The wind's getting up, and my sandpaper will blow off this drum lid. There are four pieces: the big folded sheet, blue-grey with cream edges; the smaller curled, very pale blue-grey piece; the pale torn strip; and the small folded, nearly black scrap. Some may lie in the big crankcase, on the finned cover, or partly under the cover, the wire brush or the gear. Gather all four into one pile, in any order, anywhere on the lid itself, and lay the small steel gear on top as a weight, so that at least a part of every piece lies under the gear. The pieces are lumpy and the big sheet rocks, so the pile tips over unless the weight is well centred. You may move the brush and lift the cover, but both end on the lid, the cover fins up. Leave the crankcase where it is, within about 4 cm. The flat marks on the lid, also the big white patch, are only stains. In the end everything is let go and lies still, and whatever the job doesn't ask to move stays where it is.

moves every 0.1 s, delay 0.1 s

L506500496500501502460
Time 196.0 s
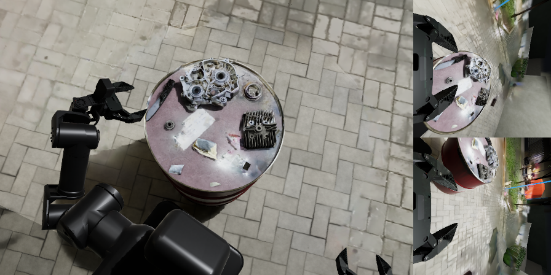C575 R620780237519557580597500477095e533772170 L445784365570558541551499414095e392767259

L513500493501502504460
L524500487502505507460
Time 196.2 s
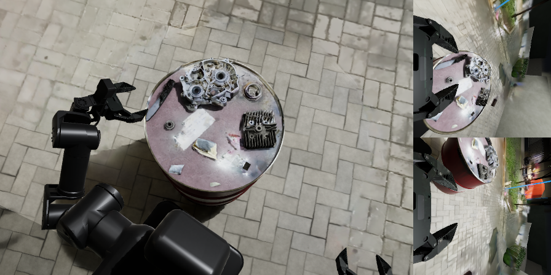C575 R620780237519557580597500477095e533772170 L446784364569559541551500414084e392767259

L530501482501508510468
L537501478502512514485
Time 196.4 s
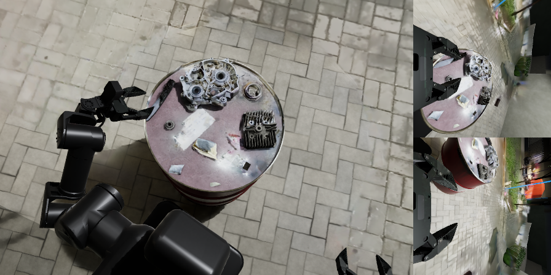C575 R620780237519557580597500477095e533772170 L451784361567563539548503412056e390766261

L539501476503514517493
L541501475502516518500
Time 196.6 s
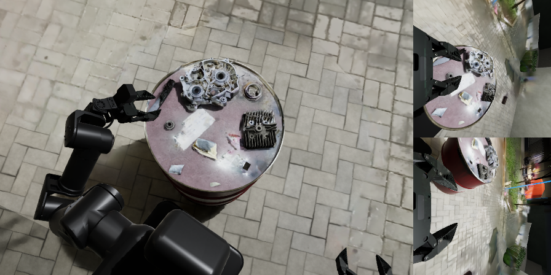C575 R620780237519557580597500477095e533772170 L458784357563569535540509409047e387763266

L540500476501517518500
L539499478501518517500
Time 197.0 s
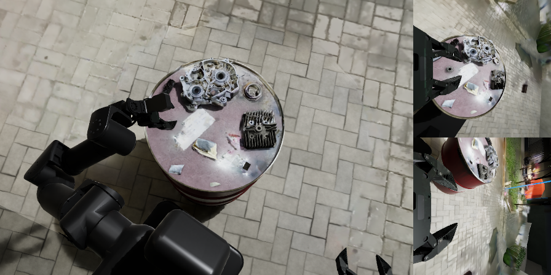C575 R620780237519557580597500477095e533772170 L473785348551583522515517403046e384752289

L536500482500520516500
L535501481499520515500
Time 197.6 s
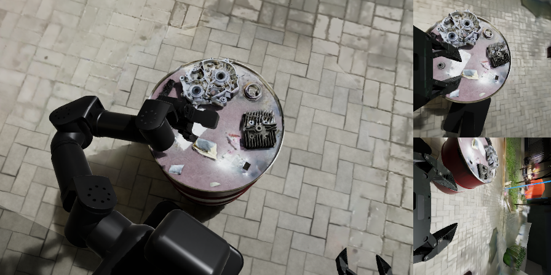C575 R620780237519557580597500477095e533772170 L495788334527596500469509405046e406733320

L544508481497517509500
L548514477498511506500
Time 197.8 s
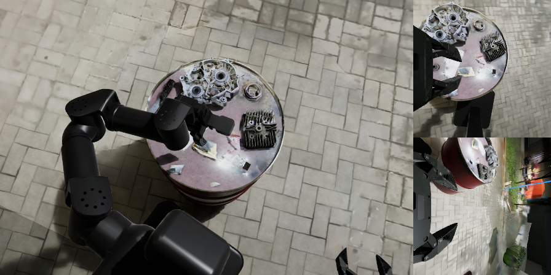C575 R620780237519557580597500477095e533772170 L503790329520598494456504410046e417731324

L553518473499506503500
L553526470499503502500
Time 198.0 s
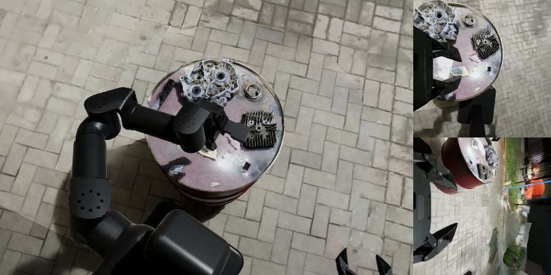C575 R620780237519557580597500477095e533772170 L516794323516598491449501414046e432732325

L552530471
L547538472
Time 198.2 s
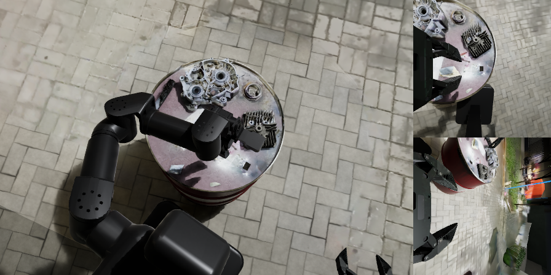C575 R620780237519557580597500477095e533772170 L524798319516598491449501414046e440735323

L542545473
L529546479
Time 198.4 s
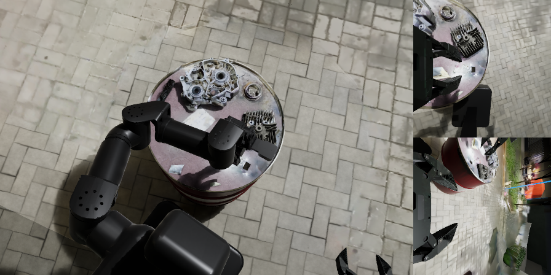C575 R620780237519557580597500477095e533772170 L534805314516598492448501414046e450739318

L518544485e517528472
L508534493e507522480
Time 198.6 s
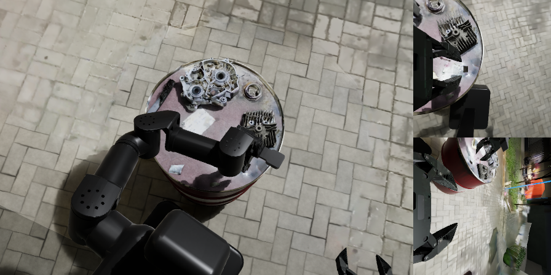C575 R620780237519557580597500477095e533772170 L540814310516598492448501415046e455744313

L502527493
L501513499
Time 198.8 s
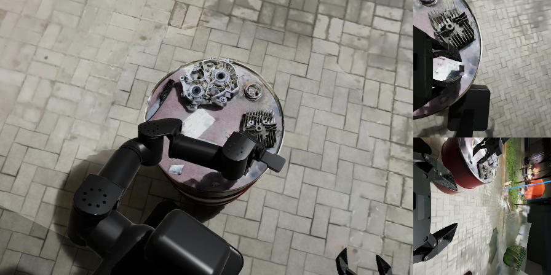C575 R620780237519557580597500477095e533772170 L541822309515599491448500415046e456749309

L500504499
hold
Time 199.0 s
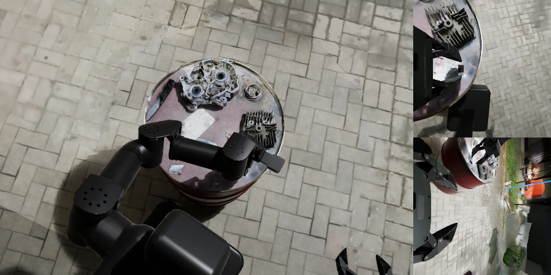C575 R620780237519557580597500477095e533772170 L541823309515599491448500414046e456749308

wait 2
L498505501
L495511502
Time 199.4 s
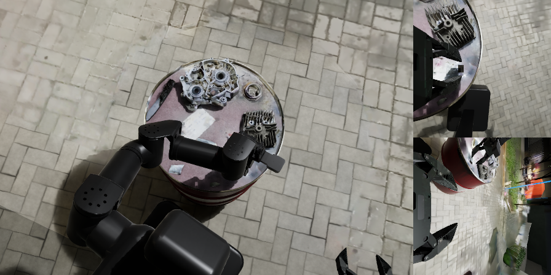C575 R620780237519557580597500477095e533772170 L541823309515598491448500414046e456750308

L495516501
L496518501
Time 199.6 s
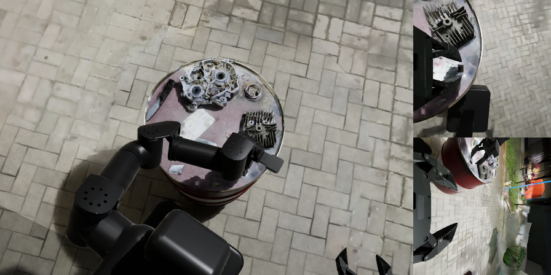C575 R620780237519557580597500477095e533772170 L540825309515598491448500415046e455751308

L498515500
L499511499
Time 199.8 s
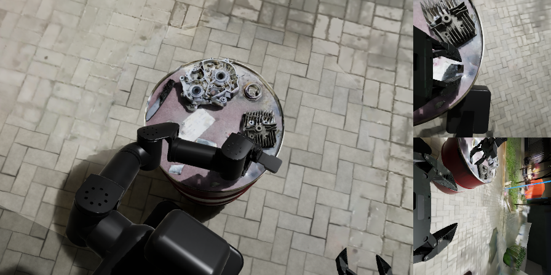C575 R620780237519557580597500477095e533772170 L540829309515598491448500414046e455752307

L500505500500499500460
L500502500500499500460
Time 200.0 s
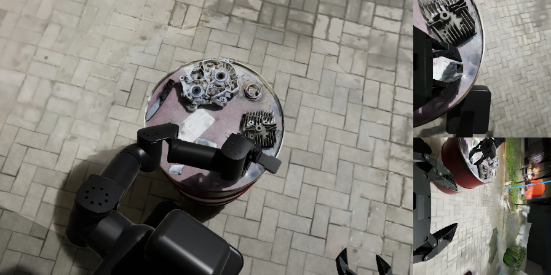C575 R620780237519557580597500477095e533772170 L540830309515599491448500414042e455753306

L500500500500500500464
L499501499500500500472
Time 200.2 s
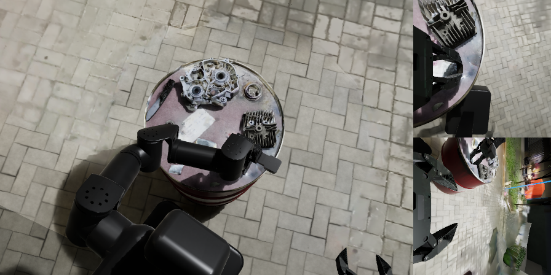C575 R620780237519557580597500477095e533772170 L540830309515598491449500414029e455753306

L499501499500500500472
L499501499500500500472
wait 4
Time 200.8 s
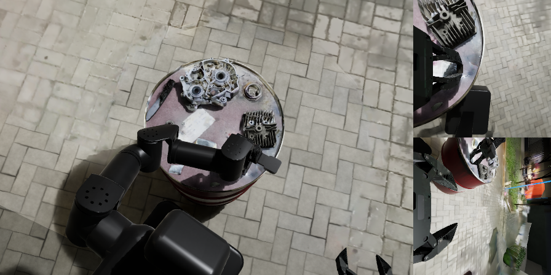C575 R620780237519557580597500477095e533772170 L540830309515598492449501414029e455753306

L499493500
L499485500
L493476506501497500490
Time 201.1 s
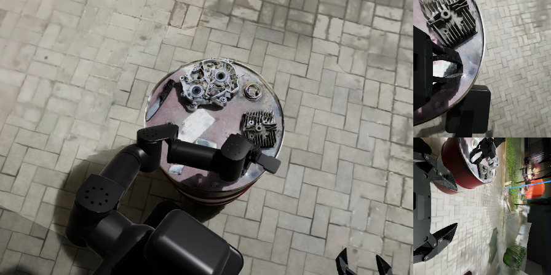C575 R620780237519557580597500477095e533772170 L539829308515599491449499414029e454752307

L485471511501494499490
L472474516501491499490
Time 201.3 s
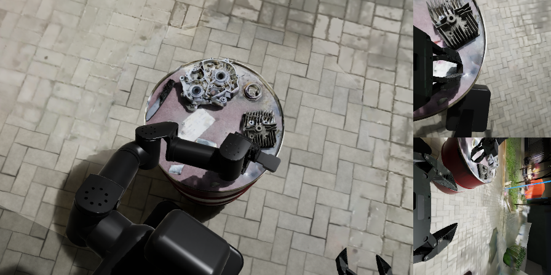C575 R620780237519557580597500477095e533772170 L537825310515599492452500412029e453751309

L463478520501488499490
L457486522500486499490
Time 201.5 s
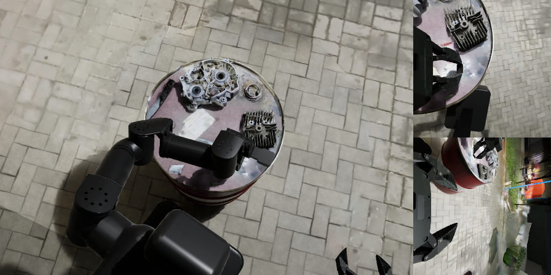C575 R620780237519557580597500477095e533772170 L528819314516599494461501408029e445750312

L455492521500485499490
L455497521500486500490
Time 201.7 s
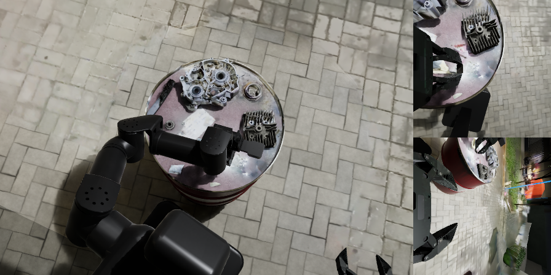C575 R620780237519557580597500477095e533772170 L522817318517599496468501405029e440751312

L450503516498485500490e461523479
L454506515498488500490
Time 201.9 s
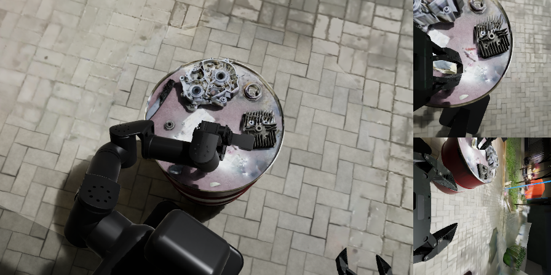C575 R620780237519557580597500477095e533772170 L513816323517598498477502403029e433755309

L465503514499492500490
L477504511500495500490
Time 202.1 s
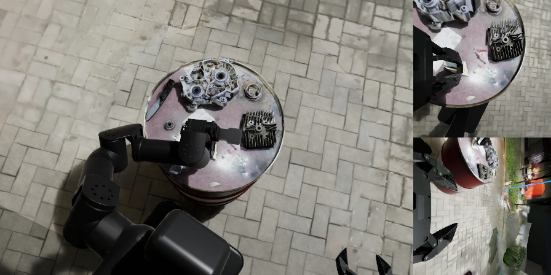C575 R620780237519557580597500477095e533772170 L504818325517599498485500401029e426758307

L486507507
L495505502
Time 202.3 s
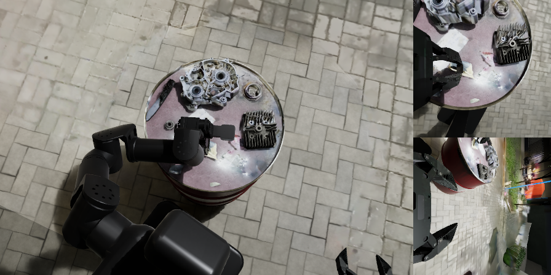C575 R620780237519557580597500477095e533772170 L499819328517599498488500401029e422758306

L499501501
L501499502
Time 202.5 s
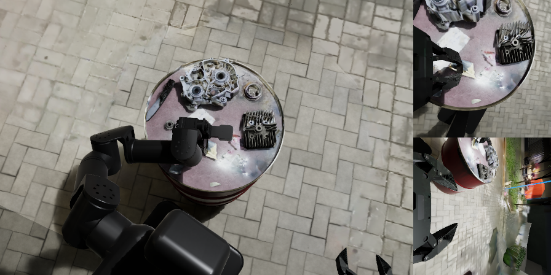C575 R620780237519557580597500477095e533772170 L498820328517599498488500401029e421759305

L501499501
L501498501
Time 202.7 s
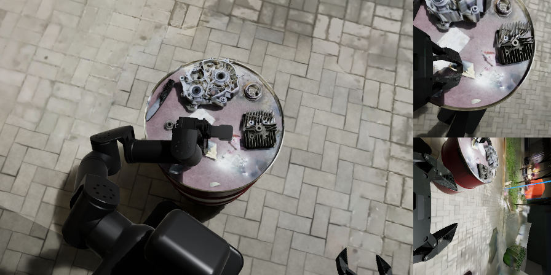C575 R620780237519557580597500477095e533772170 L498820328517599498488500401029e421759305

L501499501
hold
L501505502
L501511502
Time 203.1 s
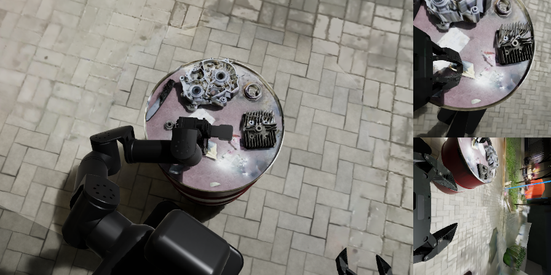C575 R620780237519557580597500477095e533772170 L499820328517599499488501401029e421759304

L499513499
L499512498
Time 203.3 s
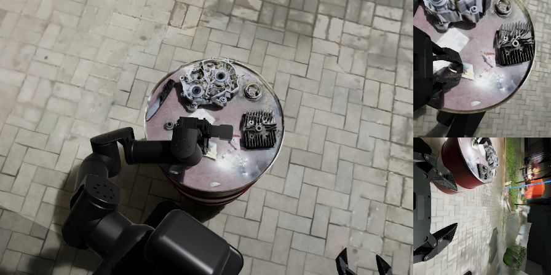C575 R620780237519557580597500477095e533772170 L499822329517598499488501401029e421760303

L499507499500500500514
L500503499500500500507
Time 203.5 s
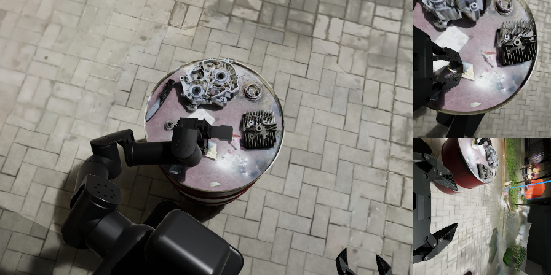C575 R620780237519557580597500477095e533772170 L499824329517598499488501401029e421761302

L500501500500500500505
hold
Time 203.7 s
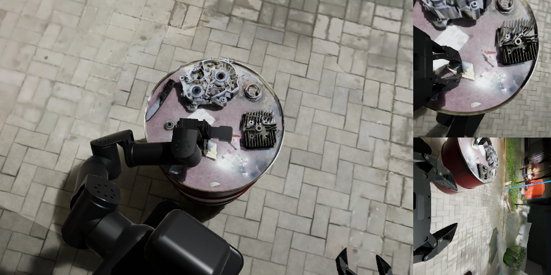C575 R620780237519557580597500477095e533772170 L498824328517599499488501401035e421761302

hold
hold
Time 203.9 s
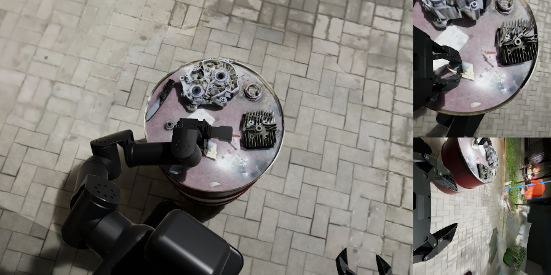C575 R620780237519557580597500477095e533772170 L499824329517598499488501401035e421761302

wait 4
L500493498500501500523
L501486497500503500523
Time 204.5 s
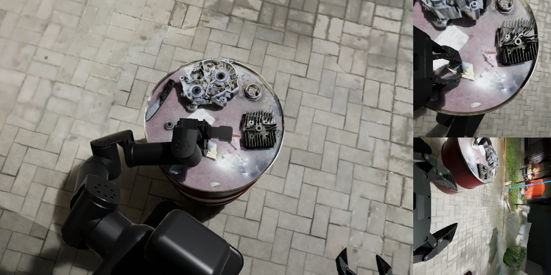C575 R620780237519557580597500477095e533772170 L498824328517599498488500401037e421761302

L504485490501510500518
L505488483502516501507
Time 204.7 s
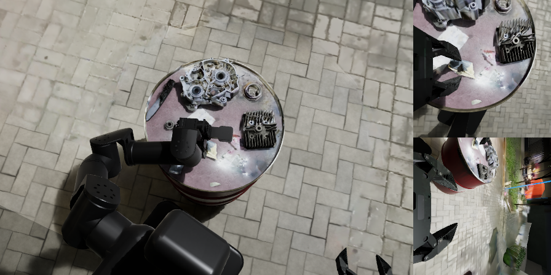C575 R620780237519557580597500477095e533772170 L499821327517598498485500401053e420760303

L506494475501522502500
L507497473501526502500
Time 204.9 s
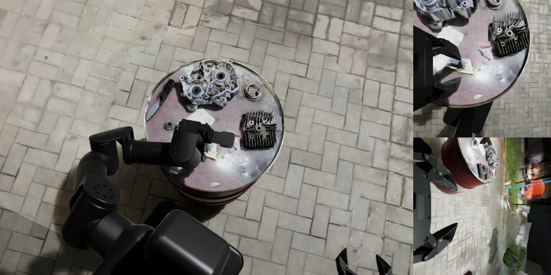C575 R620780237519557580597500477095e533772170 L500820323516599497472501404057e419759305

L506499472501528502500
L505499473500528502500
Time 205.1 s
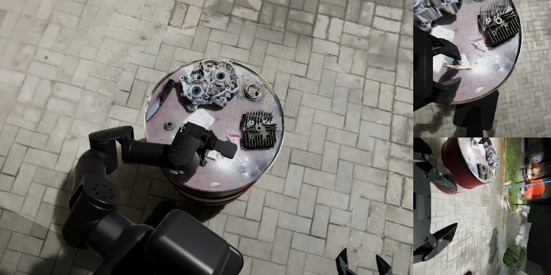C575 R620780237519557580597500477095e533772170 L502819317514599494454501411057e419758306

L505500475500528501500e496487513
L505499477500528500500e498485514
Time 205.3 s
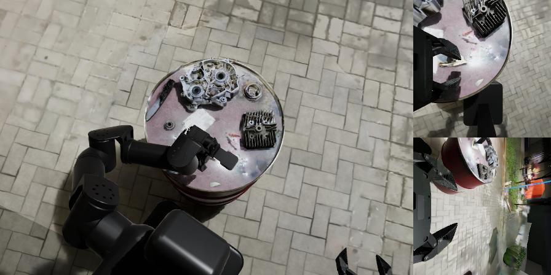C575 R620780237519557580597500477095e533772170 L503820310511599490433500425057e418755308

L505498478501529500500
L505499477500528500500
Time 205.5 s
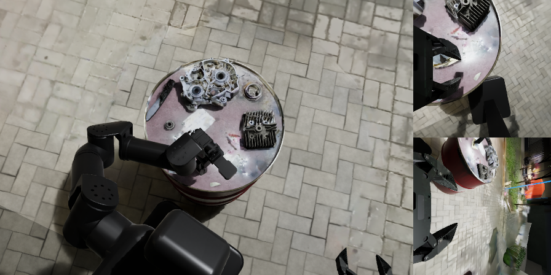C575 R620780237519557580597500477095e533772170 L504819307510599489422500437057e417753310

L505500475499527500500
L506501475499527500500
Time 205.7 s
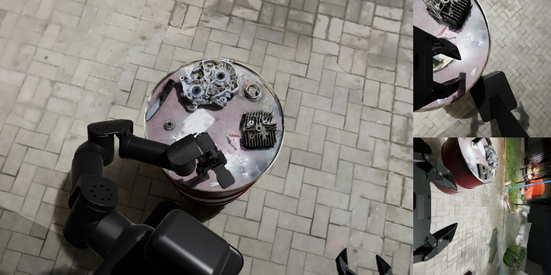C575 R620780237519557580597500477095e533772170 L506819301507599487411500454057e418752311

L506504476499522500500
L505506478499518500500e511494507
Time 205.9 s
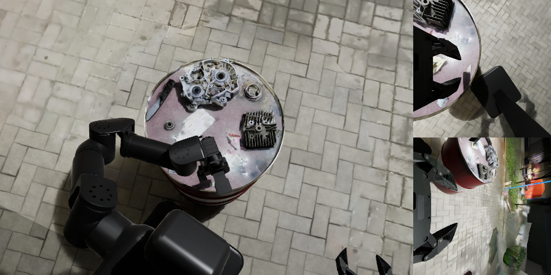C575 R620780237519557580597500477095e533772170 L507819296505599485404500471057e419751312

L503509484499512500500e508494506
L502510492501507500500
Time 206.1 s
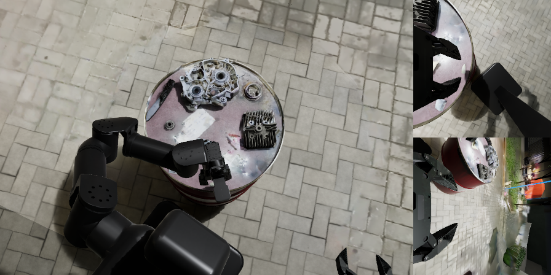C575 R620780237519557580597500477095e533772170 L508821291504598483402500482057e421751313

L500507496
L499503498
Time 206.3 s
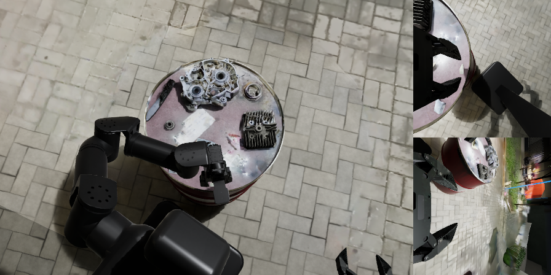C575 R620780237519557580597500477095e533772170 L508823290503599483401501486057e422751313

hold
hold
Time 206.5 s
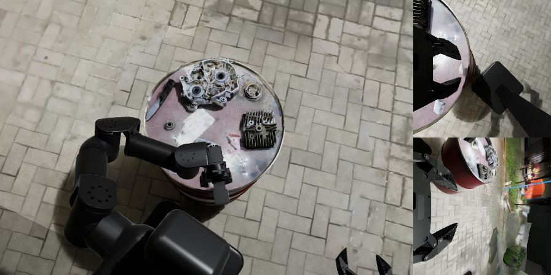C575 R620780237519557580597500477095e533772170 L508823290503599483401501486057e422751313

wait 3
L500507501
L499513502499501500500
L498517501
